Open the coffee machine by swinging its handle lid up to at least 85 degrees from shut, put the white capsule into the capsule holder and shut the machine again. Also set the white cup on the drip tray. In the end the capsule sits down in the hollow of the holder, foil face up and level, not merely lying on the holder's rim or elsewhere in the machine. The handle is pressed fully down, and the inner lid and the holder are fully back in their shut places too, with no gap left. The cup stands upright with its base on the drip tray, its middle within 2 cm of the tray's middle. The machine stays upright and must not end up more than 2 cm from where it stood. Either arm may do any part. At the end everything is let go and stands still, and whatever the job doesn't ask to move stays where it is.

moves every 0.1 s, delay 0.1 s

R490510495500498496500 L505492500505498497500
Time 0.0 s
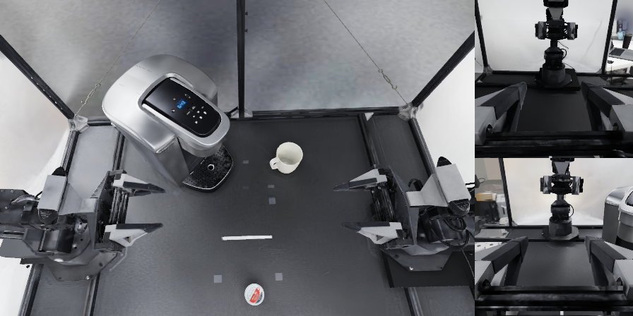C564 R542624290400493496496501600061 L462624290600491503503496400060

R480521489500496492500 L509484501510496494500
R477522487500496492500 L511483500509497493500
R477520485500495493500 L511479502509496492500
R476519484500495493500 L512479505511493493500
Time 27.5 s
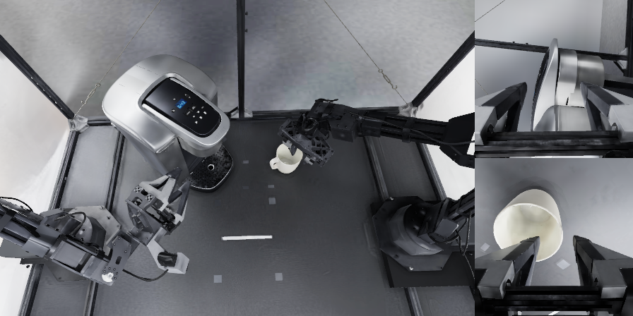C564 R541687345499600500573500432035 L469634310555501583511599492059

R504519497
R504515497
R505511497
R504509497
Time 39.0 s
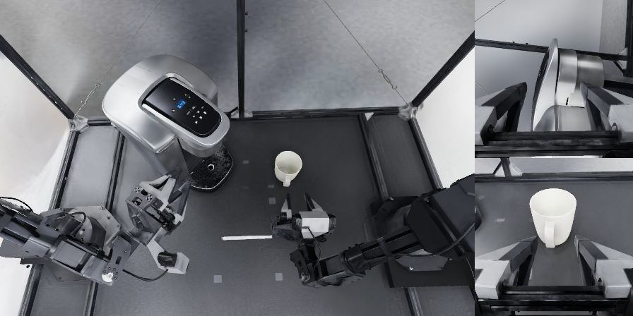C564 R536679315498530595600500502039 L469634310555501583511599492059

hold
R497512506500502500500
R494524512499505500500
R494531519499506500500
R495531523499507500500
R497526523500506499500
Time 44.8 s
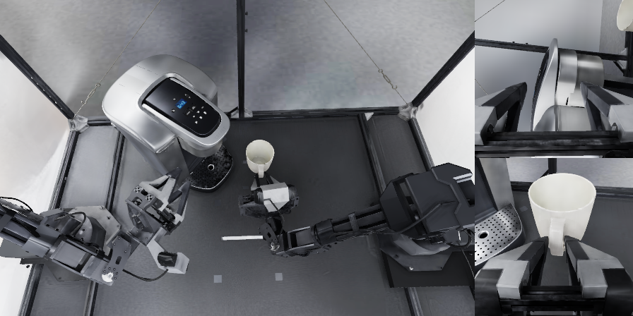C564 R508679330481531593598500520016 L469634310555501583511599492059

R469505508500491499490
R465506509500490499490
R461505511500488500490
R460505511500488500490
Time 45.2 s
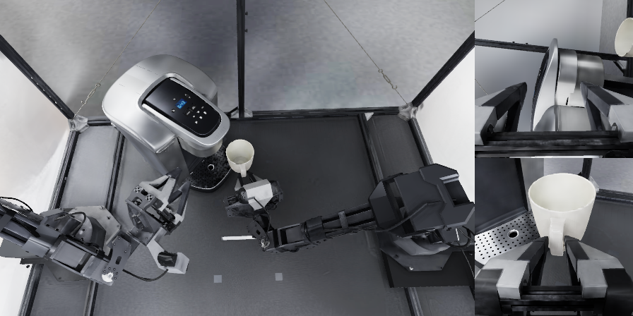C564 R496679331469531590595500533016 L469634310555501583511599492059

R461505511500488499490
R462505510500489499490
R468505509500491500490
R474506509500493500490
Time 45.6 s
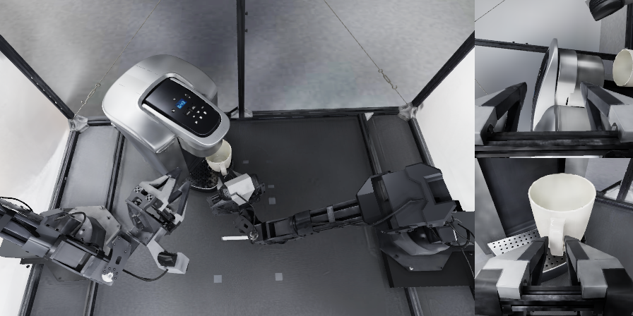C564 R483680333457531585589499546016 L469634310555501583511599492059

R484509508499496500490
R491510507
R496511506
R499511505
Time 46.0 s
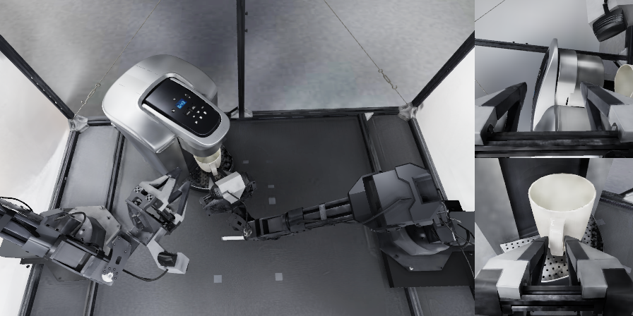C564 R478682334453531583587499549016 L469634310555501583511599492059

R499510505
R500510505
R500508505
R500505505
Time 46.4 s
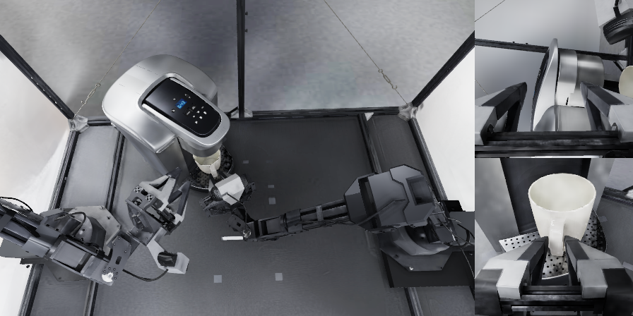C564 R478684334453531583587499550016 L469634310555501583511599492059

R501505505
R500504504
R500503505500500500525
R501502505500500500525
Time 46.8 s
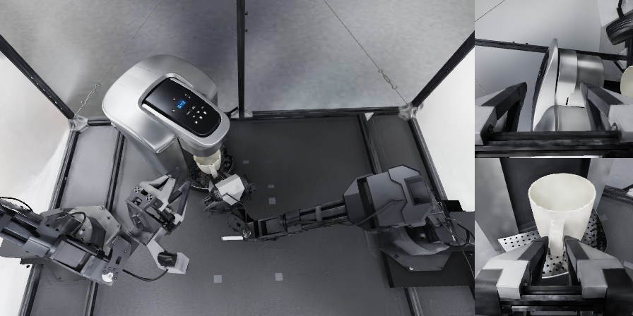C564 R478685334453531583587499550020 L469634310555501583511599492059

R501501503500500500520
R501502501
hold
R501502499
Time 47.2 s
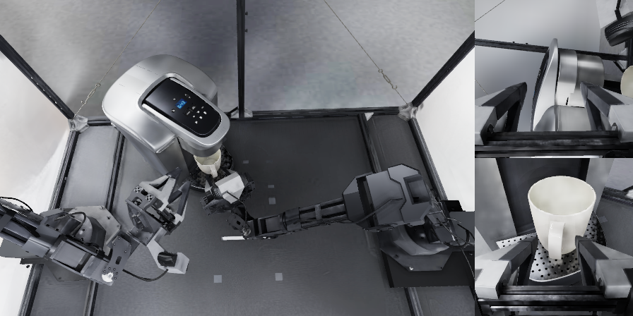C564 R478685335453531583587499549039 L469634310555501583511599492059

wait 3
R502499496
R504497492
R508493486
R511487478
R511476471
R511467469
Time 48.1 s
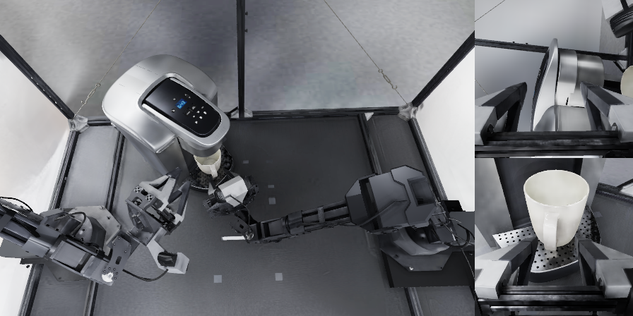C564 R482684331454531583587498548039 L469634310555501583511599492059

R513461470
R514458472
R510470481
R505483489
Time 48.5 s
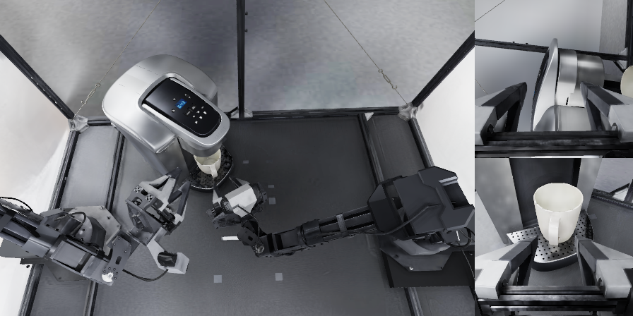C564 R486672322454531583587499549039 L469634310555501583511599492059

R503494496
R503495498
R501495497
R501494497
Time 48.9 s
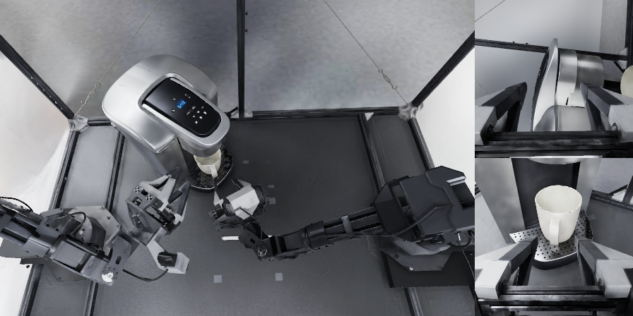C564 R486672322454531583587499549039 L469634310555501583511599492059

R501496498
R501497497
R500499497
hold
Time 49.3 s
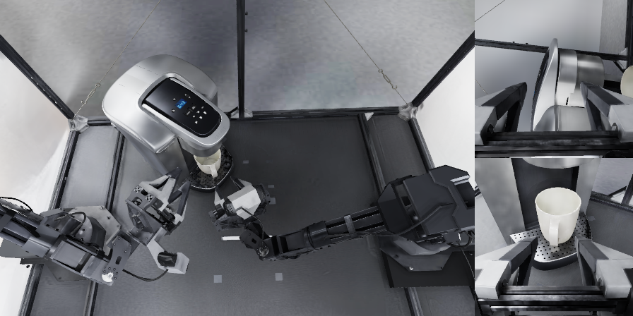C564 R487671321454531583587499549039 L469634310555501583511599492059

hold
hold
hold
hold
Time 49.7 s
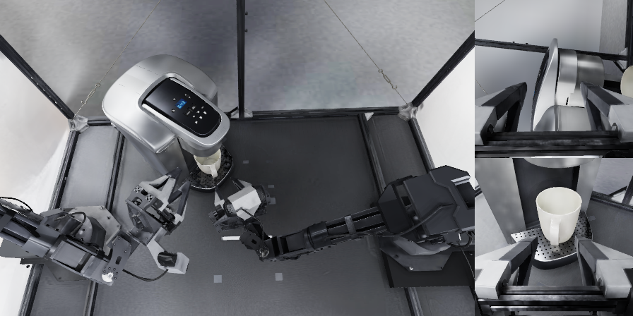C564 R486671321453531583587499549039 L469634310555501583511599492059

hold
hold
hold
hold
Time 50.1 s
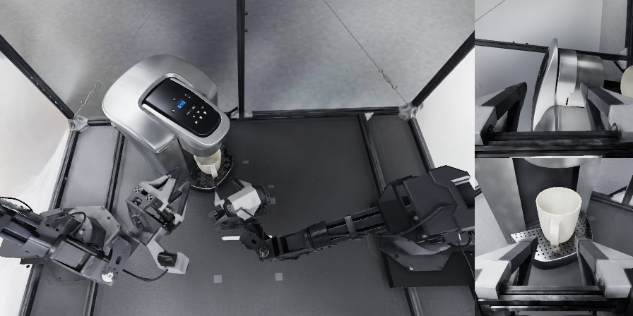C564 R486671321453531583587499549039 L469634310555501583511599492059

hold
hold
hold
hold
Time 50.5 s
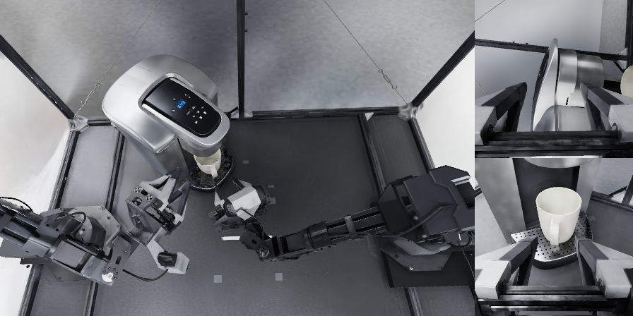C564 R486671321453531583587499549039 L469634310555501583511599492059

done
